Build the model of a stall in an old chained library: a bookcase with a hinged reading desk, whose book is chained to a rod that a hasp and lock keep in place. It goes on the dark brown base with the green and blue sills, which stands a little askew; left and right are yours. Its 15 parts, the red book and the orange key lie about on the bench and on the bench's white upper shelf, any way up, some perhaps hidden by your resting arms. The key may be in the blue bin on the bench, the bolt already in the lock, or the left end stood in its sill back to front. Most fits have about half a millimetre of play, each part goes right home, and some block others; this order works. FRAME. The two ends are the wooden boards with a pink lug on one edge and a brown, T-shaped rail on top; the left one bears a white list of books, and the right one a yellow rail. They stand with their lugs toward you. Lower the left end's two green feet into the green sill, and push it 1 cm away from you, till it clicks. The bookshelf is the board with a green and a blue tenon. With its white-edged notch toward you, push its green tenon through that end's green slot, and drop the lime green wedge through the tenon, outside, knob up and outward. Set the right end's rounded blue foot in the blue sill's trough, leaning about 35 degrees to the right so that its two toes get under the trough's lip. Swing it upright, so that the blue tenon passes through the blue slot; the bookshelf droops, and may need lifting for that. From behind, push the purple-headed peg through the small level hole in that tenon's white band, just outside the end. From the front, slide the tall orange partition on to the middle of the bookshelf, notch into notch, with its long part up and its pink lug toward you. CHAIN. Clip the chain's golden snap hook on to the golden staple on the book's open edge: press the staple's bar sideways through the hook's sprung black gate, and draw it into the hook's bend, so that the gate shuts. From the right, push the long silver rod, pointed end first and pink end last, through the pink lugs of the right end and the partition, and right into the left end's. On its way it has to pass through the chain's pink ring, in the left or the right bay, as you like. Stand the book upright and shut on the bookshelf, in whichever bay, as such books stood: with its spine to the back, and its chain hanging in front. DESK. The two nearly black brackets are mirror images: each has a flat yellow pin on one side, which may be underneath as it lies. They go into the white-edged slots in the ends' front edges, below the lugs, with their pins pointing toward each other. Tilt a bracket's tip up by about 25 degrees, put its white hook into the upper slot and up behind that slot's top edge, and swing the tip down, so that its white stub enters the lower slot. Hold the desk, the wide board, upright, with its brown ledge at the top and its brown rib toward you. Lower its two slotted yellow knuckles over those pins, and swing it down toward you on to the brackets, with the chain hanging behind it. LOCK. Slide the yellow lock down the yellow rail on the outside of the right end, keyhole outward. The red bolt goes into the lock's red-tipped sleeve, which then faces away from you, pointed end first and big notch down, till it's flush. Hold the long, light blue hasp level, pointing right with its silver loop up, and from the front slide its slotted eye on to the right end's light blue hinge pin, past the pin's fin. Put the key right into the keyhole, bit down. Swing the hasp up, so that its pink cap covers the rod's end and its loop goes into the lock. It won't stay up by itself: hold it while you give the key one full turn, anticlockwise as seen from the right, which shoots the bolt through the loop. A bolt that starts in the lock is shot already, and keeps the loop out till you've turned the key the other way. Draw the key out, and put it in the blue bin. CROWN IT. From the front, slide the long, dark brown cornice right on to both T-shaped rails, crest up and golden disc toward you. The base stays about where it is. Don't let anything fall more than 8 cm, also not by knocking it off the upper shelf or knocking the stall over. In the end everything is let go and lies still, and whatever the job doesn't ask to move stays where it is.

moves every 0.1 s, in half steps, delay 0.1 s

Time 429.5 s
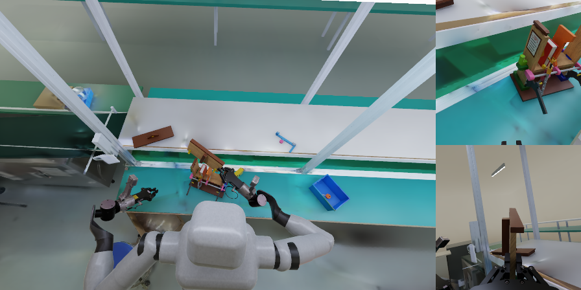C561 R501717338422463550549513586008e613724259 L412761325559562552575482436014e389715213

R509588437503476462493e531442491
R511552463500486478493e518466494
R507522487499496492493e506486497
R504506500
hold
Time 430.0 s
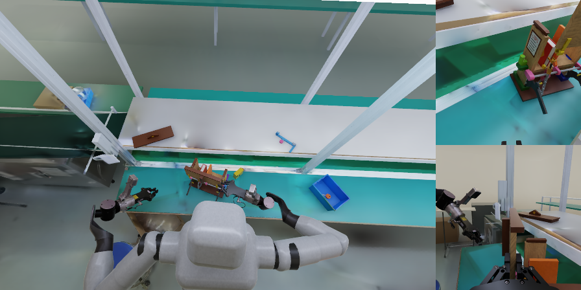C561 R501732326408483536536500593008e619713258 L412761325559562552575482436014e389715213

hold
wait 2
R500514504e496508502
R503550510e486528505
R503590510500502500493e474548506
R500616502e466558507
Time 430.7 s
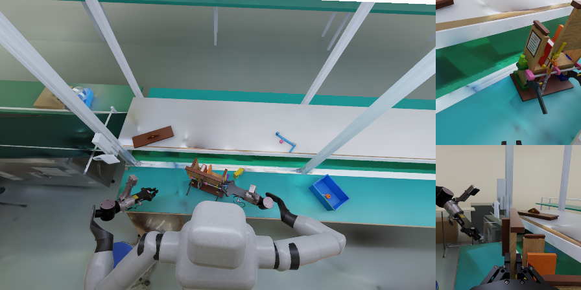C561 R502738328408482536537499593008e618716258 L412761325559562552575482436014e389715213

R495612490e466554505
R493578487e476538502
R495534492e488516501
R498508496
hold
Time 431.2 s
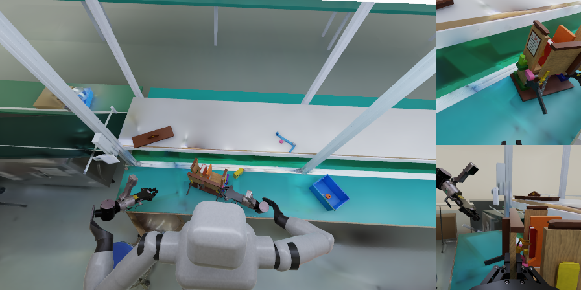C561 R502757327409483537538500593008e612726259 L412761325559562552575482436014e389715213

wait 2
R502504498500498500493
R504506496
R502508500
R500508500
R500510500
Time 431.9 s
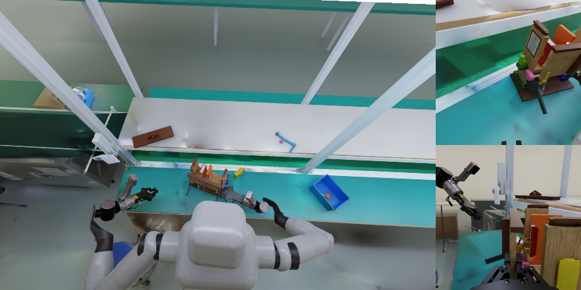C561 R502758326408483536537499593008e612726259 L412761325559562552575482436014e389715213

R500508500
R500508498
R500508498
R500510498
R500508498
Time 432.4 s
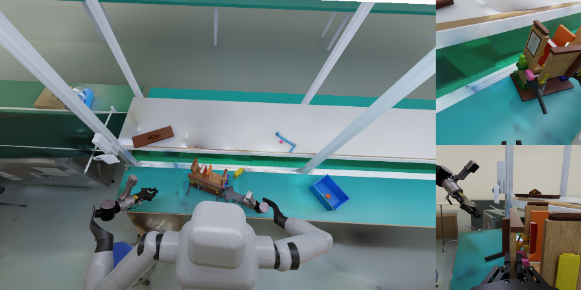C561 R502760326408483536537499593008e611727260 L412761325559562552575482436014e389715213

R498506498
R500506498
R500508498
R500508498
R500508500
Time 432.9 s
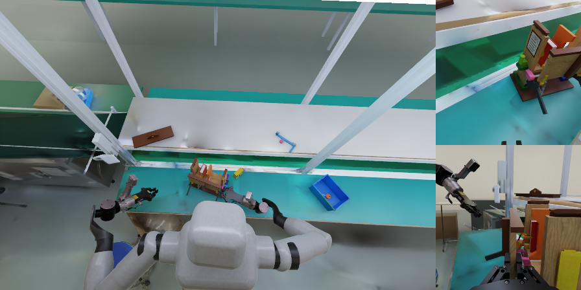C561 R502761326408483536537499593008e611728260 L412761325559562552575482436014e389715213

R500506500
R500506500
R500506498
R500506498
R500506500
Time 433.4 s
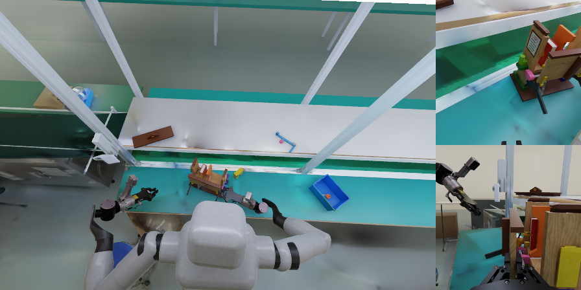C561 R502763326408483536537499593008e610728260 L412761325559562552575482436014e389715213

R500508500
R500506500
hold
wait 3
R497502490513500493493
R494502482529500487493
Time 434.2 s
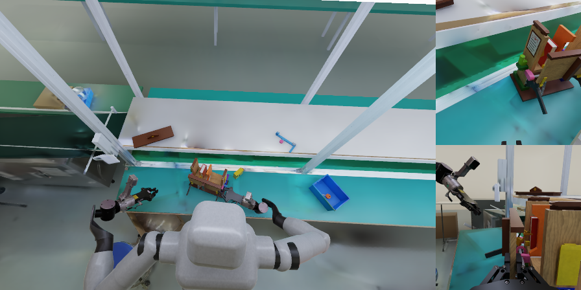C561 R502763326408483536537497593008e609729260 L412761325559562552575482436014e389715213

R494502482533500487493
R494504482533500487493
R493506485533500487493
R495508484533500487493
R495508484533500487493
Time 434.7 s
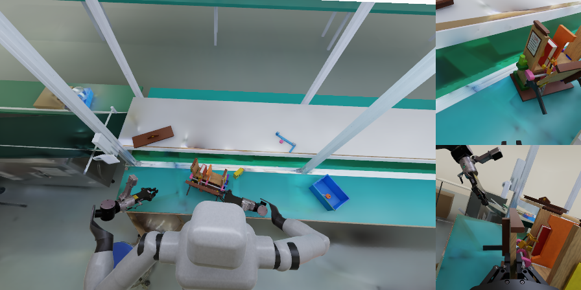C561 R500764321406484530534464587008e609730257 L412761325559562552575482436014e389715213

R495510484533500487493
R495510484533500487493
R495512484533500487493
R495514486533502487493
R495514488533502487493
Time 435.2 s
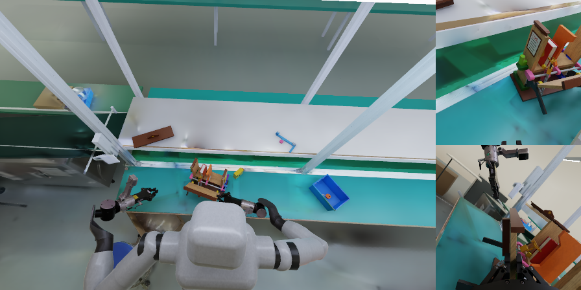C561 R498767317404487525527434570008e607733253 L412761325559562552575482436014e389715213

R495514488533500487493
R497514490533500487493
R497516490533500487493
R497516492533502487493
R498510496519502492493
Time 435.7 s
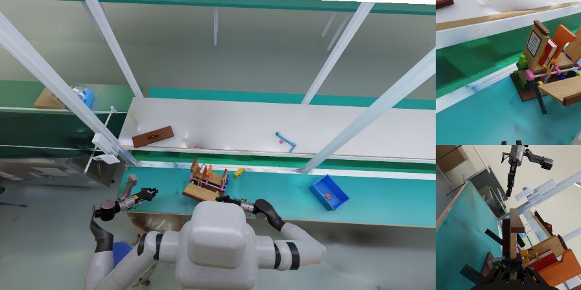C561 R497771314403492522518413545008e605735250 L412761325559562552575482436014e389715213

R500510496516500495493
R500512496523500490493
R498512498521500490493
R500510498519500492493
R500510498519500492493
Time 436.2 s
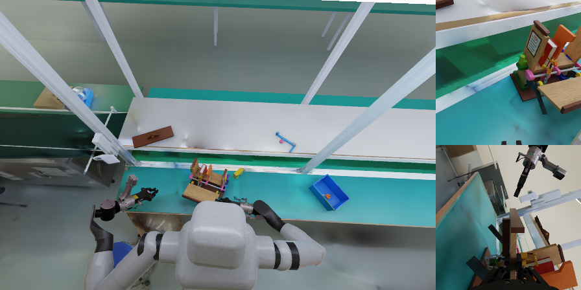C561 R497774313402495520511405528008e605736249 L412761325559562552575482436014e389715213

R500510498517500492493
R500508498516500495493
R500508498514500495493
R500508500512500495493
R500508500512500495493
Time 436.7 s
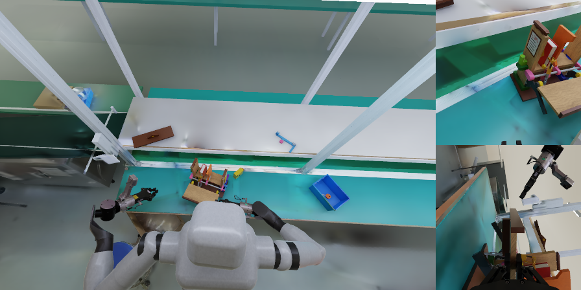C561 R496776312402498520505401513008e605736249 L412761325559562552575482436014e389715213

R500508500512500495493
R500508500512500495493
R500506500512500495493
R500504500506500497493
R500504500506500497493
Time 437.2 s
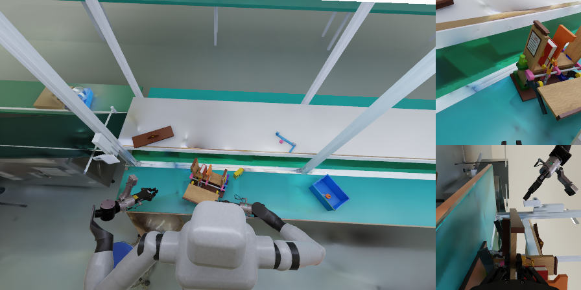C561 R496778312402499520502400504008e605736249 L412761325559562552575482436014e389715213

R500506500510500497493
R500506500512500495493
R500506502512500495493
R500506502512500495493
R502506500510500495493
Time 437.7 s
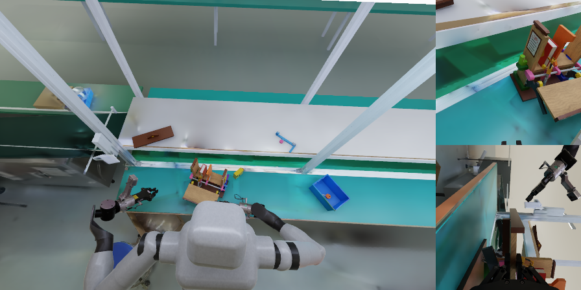C561 R496779312402501520498400495008e605736249 L412761325559562552575482436014e389715213

R502506500508500497493
hold
hold
hold
hold
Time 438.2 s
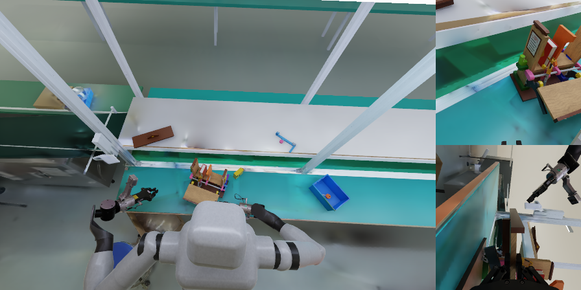C561 R496780312402501520497400491008e605736249 L412761325559562552575482436014e389715213

R500500500502500500514
R500500500500500500512
R500498500500500500508
hold
hold
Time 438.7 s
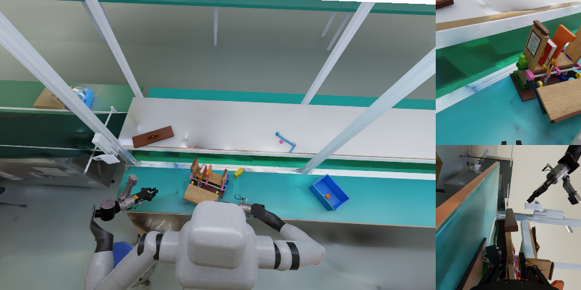C561 R496780312402501520497400491018e605736249 L412761325559562552575482436014e389715213

hold
R506500497
R514500497
R516500497
R514500497
R514500499
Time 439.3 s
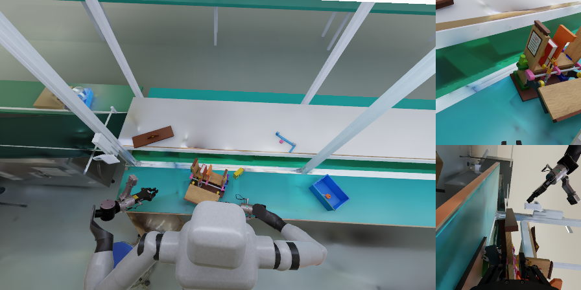C561 R498780311402501520497401490018e606735249 L412761325559562552575482436014e389715213

R514500499
R512500499
R510500499
R510500499
R508498499
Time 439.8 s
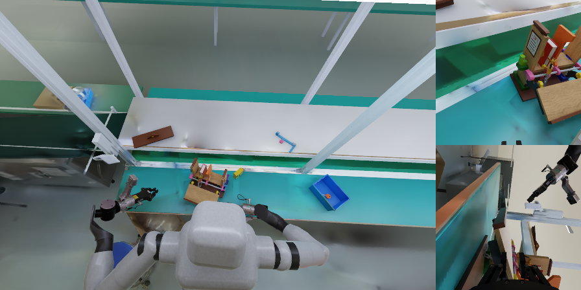C561 R501780311402502520496401490018e607733249 L412761325559562552575482436014e389715213

R508500499
R508498499
R506498499
R506498499
R506498499
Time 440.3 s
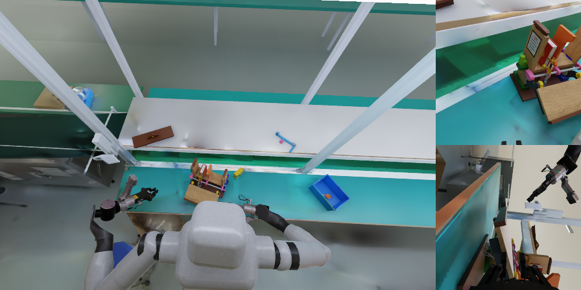C561 R503780311402502520496401491018e608732248 L412761325559562552575482436014e389715213

R508498499
R508498499
R506498499
R506498499
R508498501
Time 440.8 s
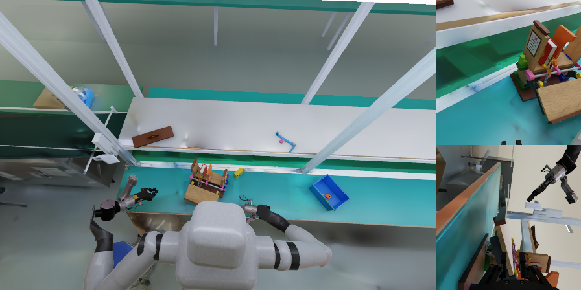C561 R504780310402502520496401491018e609731248 L412761325559562552575482436014e389715213

R504500502
R502500502
hold
hold
hold
R512498499498500502540
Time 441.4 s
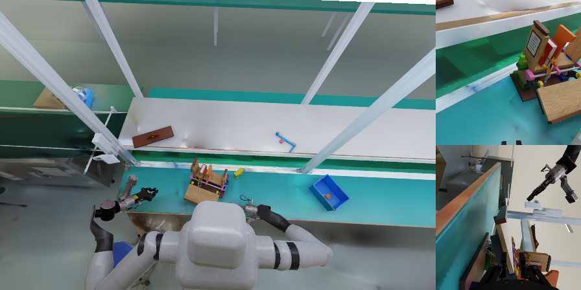C561 R505780310402502520496401491018e609731248 L412761325559562552575482436014e389715213

R522498498500500502540
R528502500500500500539
R526502500500500498520
R522502500500500498508
R520500498
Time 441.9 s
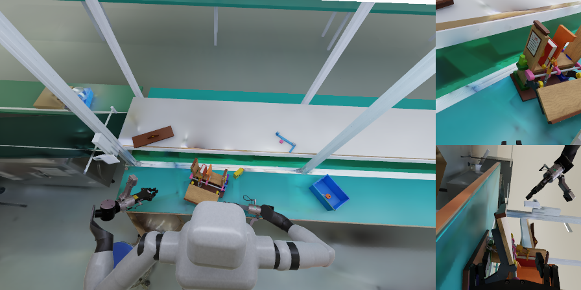C561 R510780310402501520497400491068e611729248 L412761325559562552575482436014e389715213

R514500499
R514502499
R514500499
R514502499
R512502499
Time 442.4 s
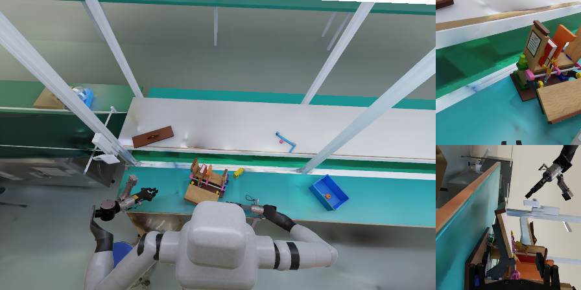C561 R514780310402501520497400491069e612727248 L412761325559562552575482436014e389715213

R512502499
R512500497
R510500497
R508500499
R508500499
